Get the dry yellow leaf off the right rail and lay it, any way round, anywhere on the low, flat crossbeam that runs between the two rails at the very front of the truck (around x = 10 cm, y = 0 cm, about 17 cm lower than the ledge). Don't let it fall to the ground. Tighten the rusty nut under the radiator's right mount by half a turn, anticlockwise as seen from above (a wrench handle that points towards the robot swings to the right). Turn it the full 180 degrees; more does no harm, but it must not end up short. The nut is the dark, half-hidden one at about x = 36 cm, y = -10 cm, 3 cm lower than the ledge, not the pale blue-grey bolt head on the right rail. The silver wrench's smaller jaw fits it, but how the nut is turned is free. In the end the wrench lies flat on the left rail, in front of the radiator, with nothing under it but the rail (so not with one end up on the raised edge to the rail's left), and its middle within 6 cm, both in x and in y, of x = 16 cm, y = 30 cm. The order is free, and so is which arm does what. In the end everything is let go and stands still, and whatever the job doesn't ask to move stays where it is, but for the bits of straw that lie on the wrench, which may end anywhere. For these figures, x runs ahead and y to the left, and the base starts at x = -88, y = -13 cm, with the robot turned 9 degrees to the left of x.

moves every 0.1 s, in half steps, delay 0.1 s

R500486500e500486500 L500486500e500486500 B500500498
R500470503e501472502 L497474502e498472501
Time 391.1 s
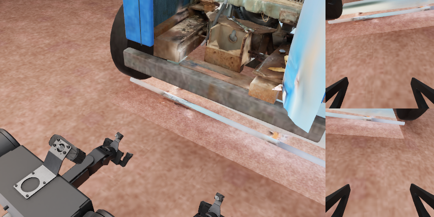C540 R559762408558554560577486438099e492738312 L454761489547553571578512439099e376738401

R500456503e501458502 L497460502e498458501
R500446503e500448500 L497450500e498448501
R500438500e500438500 L496440501e498438501
R500430500e500432500 L498432501e498430501
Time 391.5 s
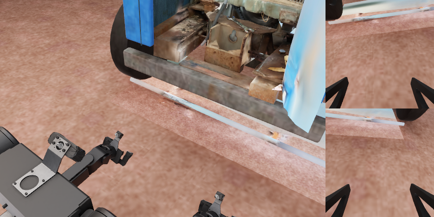C540 R559760407558555560577486438099e492735312 L454759489546554571578512439099e376736401

R500424500e500424500 L501424502e500424500
R501416504e498416501 L501420502e502416499
R502416503e498408501 L500418503e502408499
R501418502e497400500 L500416503e502400499
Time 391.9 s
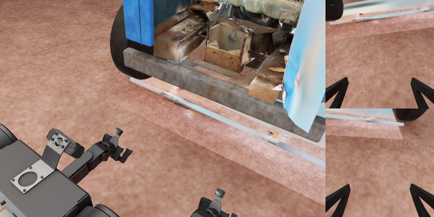C540 R559754407558556559577486438099e492732312 L454753489546554570578512439099e376733401

R500416503e496392501 L500416503e502392499
R499414506e494386502 L502416503e504386495
R501414504e491378505 L502416503e505378494
R501414504e489372506 L504414505e507370492
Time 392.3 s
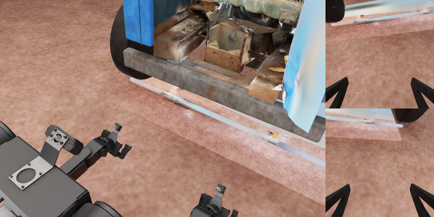C540 R559748407558556559577486438099e493729311 L453747489546555570579512439099e375729402

R502426506e488378507 L504426505e508376491
R502440506e486384508 L505438506e510384490
R502436506e486376508 L504436505e511376489
R501442504e486382508 L504442505e511382489
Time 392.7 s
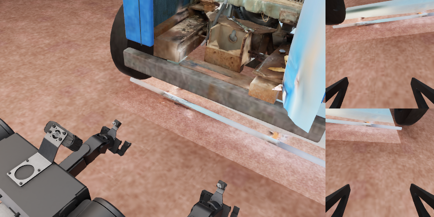C540 R559743407559555560577486438099e493726311 L453742489546554571579512439099e375726402

R502434506e486374508 L504434505e511374489
R501440504e486380508 L504440505e511380489
R502432506e486372508 L504432505e511372489
R501440504e486378508 L504438505e511378489
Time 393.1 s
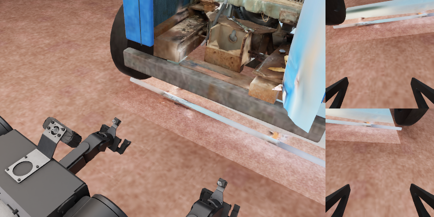C540 R559740407558555559577486438099e493723311 L453739489546554570579512439099e375723402

R502444506e485384507 L505444504e511384489
R502438503e483376508 L504436505e511376489
R502442503e483382508 L502444503e511382489
R502434503e483374508 L504436505e511374489
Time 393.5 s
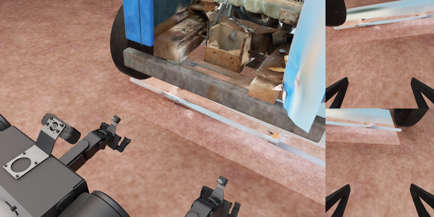C540 R559737407558555560577486438099e493720311 L453736489546554571579512439099e375720402

R502440503e483380508 L504442505e511380489
R502432503e483372508 L504434505e511372489
R502440503e483378508 L504438505e511378489
R504444505e483384508 L504444505e511384489
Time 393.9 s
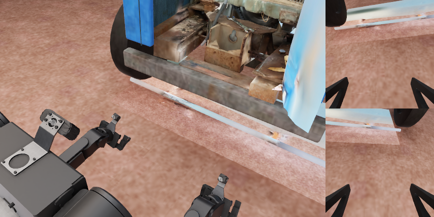C540 R559734407558556559577486438099e493717311 L453733489546554570579512439099e375717402

R502438503e483376508 L504436505e511376489
R502442503e485382509 L502444503e511382489
R502434503e483374508 L504436505e511374489
R502442503e483380508 L504442505e511380489
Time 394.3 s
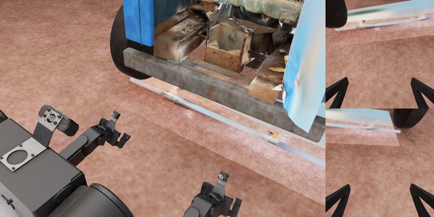C540 R559731407558555560577486438099e493714311 L453730489546554571579512439099e375714402

R504432505e483372508 L504434505e511372489
R502440503e483378508 L504440505e511378489
R504446505e483384508 L504444505e511384489
R502438503e483376508 L504436505e511376489
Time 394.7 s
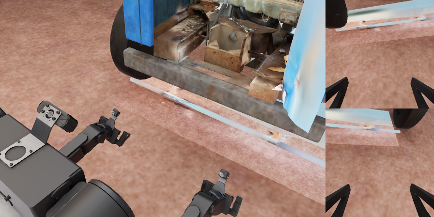C540 R559728407558555560577486438099e493711311 L453727489546554571579512439099e375711402

R501444502e483382508 L502442503e511382489
R502434503e483374508 L504436505e511374489
R502442503e483380508 L504442505e511380489
R502434503e483372508 L504434505e511372489
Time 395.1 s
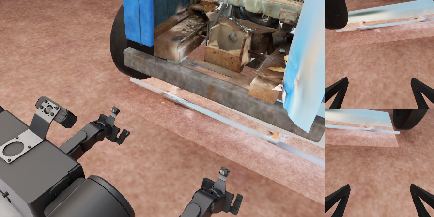C540 R559725407558555559577486438099e493708311 L453724489546554571579512439099e375708402

R502440503e483378508 L504440505e511378489
R504446505e483384508 L504444505e511384489
R502438503e483376508 L504436505e511376489
R501444502e483382508 L502442503e511382489
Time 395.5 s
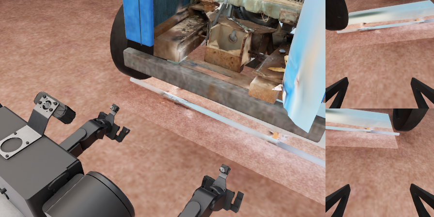C540 R559721407559555560577486438099e493705311 L453721489546554571579512439099e375705402

R502434503e483374508 L504436505e511374489
R502442503e483380508 L504442505e511380489
R502434503e483372508 L504432505e511372489
R502440503e483378508 L504440505e511378489
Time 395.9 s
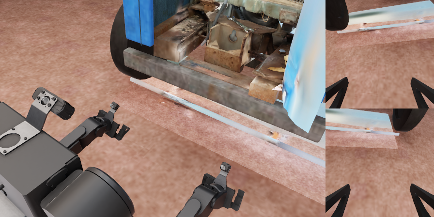C540 R559719407558555559577486438099e493702311 L453718489546554571579512439099e375702402

R502446503e483384508 L505444504e511384489
R502438503e483376508 L504438505e511376489
R502444503e483382508 L502444503e511382489
R502434503e483374508 L504436505e511374489
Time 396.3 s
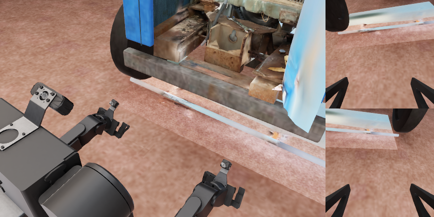C540 R559716407559555560577486438099e493699311 L453715489546554571579512439099e375699402

R502440503e483380508 L502442503e511380489
R502432503e483372508 L504434505e511372489
R502440503e483378508 L504440505e511378489
R504446505e483384508 L505444504e511384489
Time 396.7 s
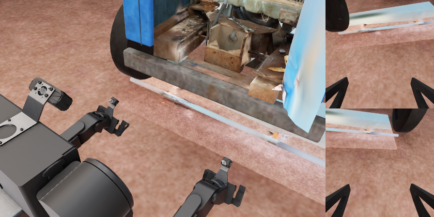C540 R559713407558556559577486438099e493696311 L453712489546554570579512439099e375696402

R502438503e483376508 L504436505e511376489
R502444503e483382508 L502444503e511382489
R502434503e483374508 L504436505e511374489
R502440503e483380508 L504442505e511380489
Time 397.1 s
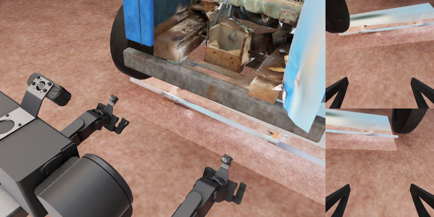C540 R559710407558555560577486438099e493693311 L453709489546554571579512439099e375693402

R502432503e483372508 L504434505e511372489
R502440503e483378508 L504440505e511378489
R504446505e483384508 L505444504e511384489
R502438503e483376508 L504436505e511376489
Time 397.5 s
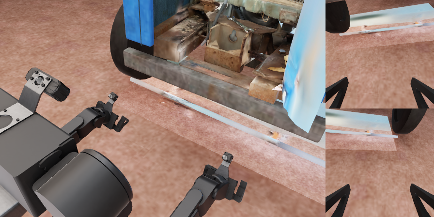C540 R559707407558555560577486438099e493690311 L453706489546554571579512439099e375690402

R501444502e483382508 L502444503e511382489
R502436503e483374508 L504436505e511374489
R502442503e483380508 L504442505e511380489
R502434503e483372508 L504434505e511372489
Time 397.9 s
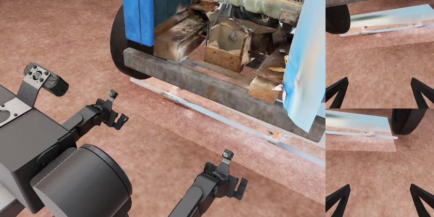C540 R559704407558555560577486438099e493687311 L453703489546554571579512439099e375687402

R502440503e483378508 L504440505e511378489
R502446503e483384508 L504444505e511384489
R502438503e483376508 L504438505e511376489
R502444503e483382508 L502444503e511382489
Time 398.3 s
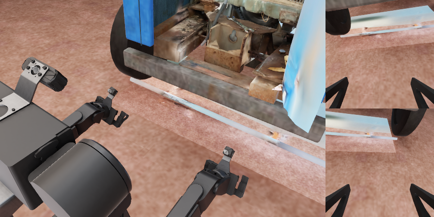C540 R559700407559555560577486438099e493684311 L453700489546554571579512439099e375684402

R502434503e483374508 L504436505e511374489
R502440503e483380508 L502442503e511380489
R502434503e483372508 L504434505e511372489
R502440503e483378508 L504440505e511378489
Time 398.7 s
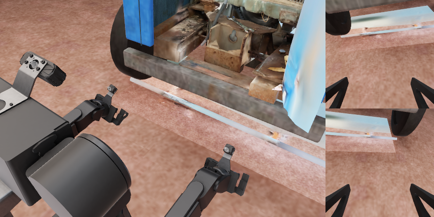C540 R559698407558555559577486438099e493681311 L453697489546554571579512439099e375681402

R502446503e483384508 L504444505e511384489
R502438503e483376508 L504436505e511376489
R502444503e483382508 L502444503e511382489
R502434503e483374508 L504436505e511374489
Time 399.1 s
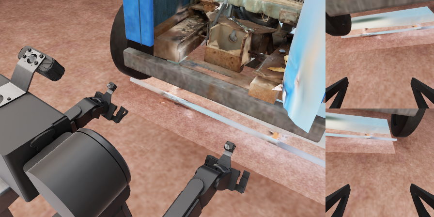C540 R559695407558555560577486438099e493678311 L453694489546554571579512439099e375678402

R502440503e483380508 L504442505e511380489
R502434503e483372508 L504434505e511372489
R502440503e483378508 L504440505e511378489
R502446503e483384508 L504444505e511384489
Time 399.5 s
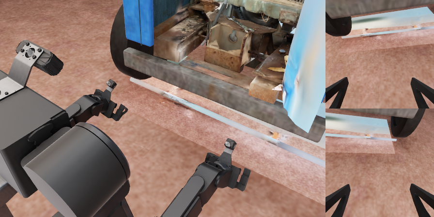C540 R559692407558555559577486438099e493675311 L453691489546554570579512439099e375675402

R502438503e483376508 L504438505e511376489
R502444503e483382508 L502444503e511382489
R502436503e483374508 L504434505e511374489
R502440503e483380508 L504442505e511380489
